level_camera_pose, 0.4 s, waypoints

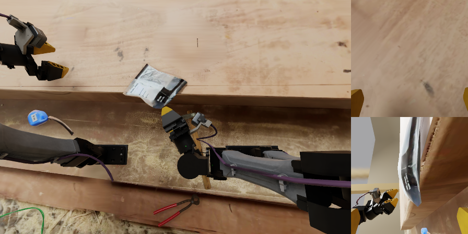R -28 442 85, -47 12 87, 10 99 -8, 93. L -419 423 281, 51 77 38, 61 -1 -79, 93. Camera 616, -1 98 17, 100 1 0
R493610271453512587510599492093 L395606320551577538561499421093

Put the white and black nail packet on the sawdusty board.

R492611273458509590505600492093
